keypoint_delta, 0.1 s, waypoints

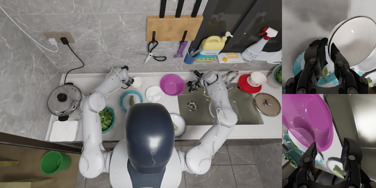R 374 1069 563, -45 87 21, 79 50 -35, 50. L -99 1076 616, 22 93 28, 96 -25 9, 5. Camera 1401, -1 90 43, 100 1 0

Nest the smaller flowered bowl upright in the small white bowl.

R500499499499500500499500501 L500499502496500500505498500
